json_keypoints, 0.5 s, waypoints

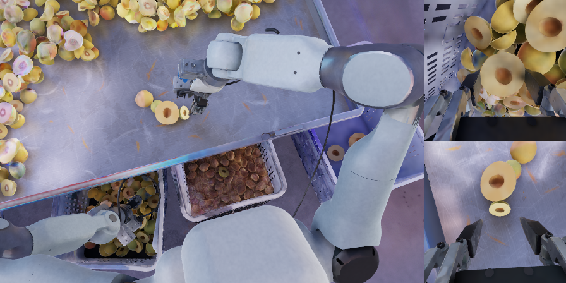R 474 -6 480, 8 33 -94, 98 -21 1, 56. L 294 276 124, 31 -19 -93, -35 89 -30, 54. Camera 84 31 1438, 26 -7 -96, -26 -96 0
{"right": {"points": [464.6, -45.8, 593.2, 436.9, 1.9, 480.1, 511.1, -14.3, 480.6]}, "left": {"points": [256.0, 298.9, 235.5, 280.4, 308.9, 112.7, 306.7, 243.2, 135.0]}}

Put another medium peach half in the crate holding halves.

{"right": {"points": [464.2, -45.7, 593.3, 437.0, 2.1, 480.2, 510.4, -13.9, 480.7]}, "left": {"points": [260.0, 296.7, 225.4, 286.1, 304.6, 103.2, 311.2, 241.6, 125.3]}}
